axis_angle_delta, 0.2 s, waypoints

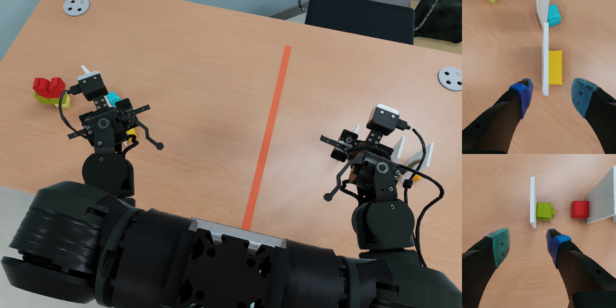R 335 -200 154, 63 -9 -77, -19 -98 -4, 32. L 282 340 146, 47 44 -77, 64 -77 -5, 34. Camera -9 -5 797, 38 9 -92, 23 -97 0

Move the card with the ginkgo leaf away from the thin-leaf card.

right position: 0.0 0.0 0.0; gripper: 3.4
left position: -1.4 -1.2 1.6; rotation: 0.90 -0.02 -0.43 1.0; gripper: 3.4
